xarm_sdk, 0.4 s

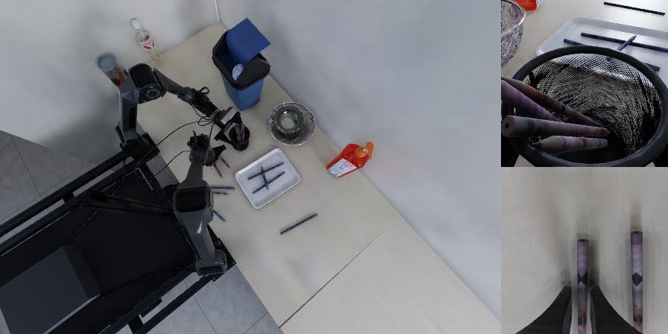R 213 56 15, 0 -2 -100, 100 -9 0, 15. L 373 64 67, 23 -88 -41, -97 -26 0, 86. Camera 191 -265 911, 16 21 -97, 79 -61 0
right.set_servo_cartesian([212.6, 56.4, 15.4, -179.9, 0.9, 85.0])
right.set_gripper_position(128)
left.set_servo_cartesian([373.1, 63.7, 67.1, 179.6, -65.6, -74.8])
left.set_gripper_position(730)

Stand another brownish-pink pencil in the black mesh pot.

right.set_servo_cartesian([212.5, 55.0, 11.1, -179.9, 0.9, 85.0])
right.set_gripper_position(122)
left.set_servo_cartesian([373.0, 63.5, 67.2, 179.5, -65.6, -74.8])
left.set_gripper_position(592)
